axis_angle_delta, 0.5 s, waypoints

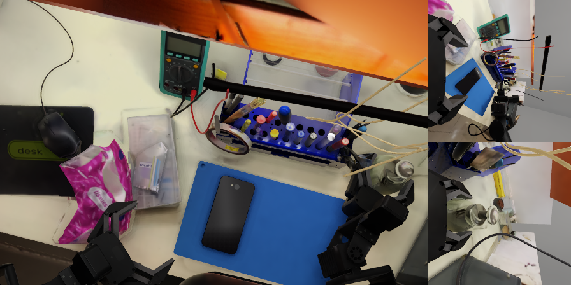R 366 -242 40, 87 -34 -35, -37 -93 -3, 77. L 155 145 148, 68 -61 -41, -67 -75 1, 104. Camera 183 57 1051, 15 4 -99, 25 -97 0

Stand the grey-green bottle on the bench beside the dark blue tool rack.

right position: 7.1 -1.8 0.1; rotation: -0.66 -0.29 -0.69 4.6; gripper: 3.6
left position: 0.0 -0.1 0.0; rotation: -0.36 -0.87 -0.34 0.1; gripper: 10.4
